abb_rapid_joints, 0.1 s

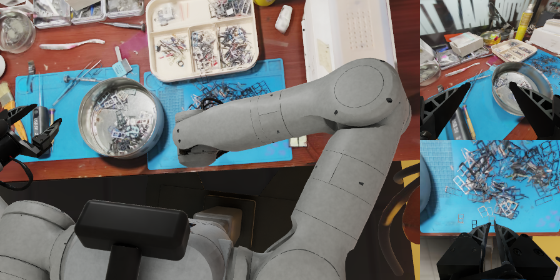R joints -3 -70 -31 -120 160 -6 -66, 225 -9 52, 4 -1 -100, 15 -99 1, 13. L joints 124 -80 -153 -121 2 30 -83, 252 400 176, 74 -31 -59, -38 -92 1, 82. Camera 135 -145 1019, 11 15 -98, 11 -98 -14
T_ROB_R: MoveAbsJ [-3.4,-70.0,-30.9,-120.3,159.9,-5.7,-66.0], vmax, fine, tool0;
T_ROB_R: g_MoveTo 12.5;
T_ROB_L: MoveAbsJ [123.6,-80.2,-153.0,-121.3,2.3,29.6,-83.1], vmax, fine, tool0;
T_ROB_L: g_MoveTo 82.2;

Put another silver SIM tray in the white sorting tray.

T_ROB_R: MoveAbsJ [-2.7,-68.7,-29.4,-120.9,159.6,-5.0,-66.3], vmax, fine, tool0;
T_ROB_R: g_MoveTo 6.1;
